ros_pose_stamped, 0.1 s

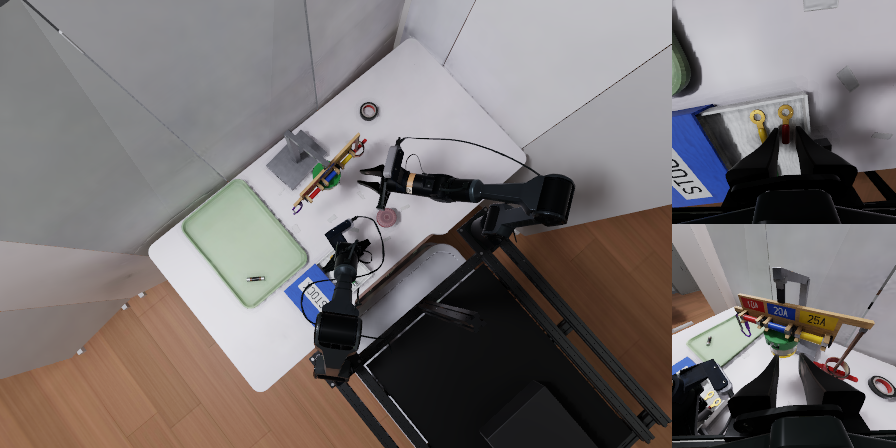R 341 -94 222, 76 53 -38, 57 -82 -1, 25. L 209 76 27, 0 0 -100, -13 -99 0, 21. Camera 179 144 1284, 10 -9 -99, -65 -76 0
right_pose: {position: {x: 0.3407, y: -0.0941, z: 0.2224}, orientation: {x: -0.794, y: -0.244, z: -0.530, w: 0.172}}
right_gripper: {position: 0.0246}
left_pose: {position: {x: 0.2095, y: 0.0757, z: 0.0273}, orientation: {x: 0.998, y: -0.066, z: 0.003, w: 0.002}}
left_gripper: {position: 0.0209}

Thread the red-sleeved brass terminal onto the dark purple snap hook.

right_pose: {position: {x: 0.3389, y: -0.0952, z: 0.2252}, orientation: {x: -0.788, y: -0.250, z: -0.537, w: 0.170}}
right_gripper: {position: 0.0257}
left_pose: {position: {x: 0.2074, y: 0.0768, z: 0.0244}, orientation: {x: 0.998, y: -0.066, z: 0.001, w: 0.001}}
left_gripper: {position: 0.0203}
